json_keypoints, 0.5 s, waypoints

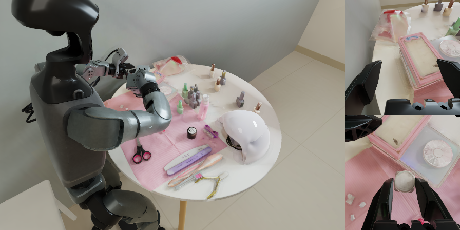R 275 126 62, 44 42 -79, 70 -71 2, 29. L 307 248 84, 89 -16 -42, -17 -98 1, 81. Camera -37 -431 626, 42 52 -74, 78 -63 0
{"right": {"points": [221.6, 75.1, 156.8, 257.5, 143.4, 61.6, 292.3, 108.3, 62.4]}, "left": {"points": [199.6, 267.7, 133.7, 298.2, 198.6, 84.3, 315.6, 298.1, 83.0]}}

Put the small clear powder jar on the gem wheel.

{"right": {"points": [287.4, 70.4, 169.7, 325.8, 135.6, 74.2, 355.1, 104.5, 74.3]}, "left": {"points": [199.5, 268.1, 133.8, 298.0, 198.5, 84.3, 315.6, 298.7, 83.2]}}
